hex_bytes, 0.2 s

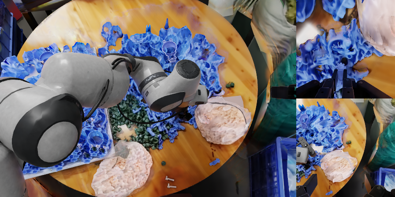R 366 555 295, -3 88 48, 100 2 4, 88. L 114 920 378, 1 100 1, 69 0 -72, 13. Camera 965, 0 90 44, 100 0 0

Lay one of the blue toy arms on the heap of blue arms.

800800800800800800000800802806800800800FFF
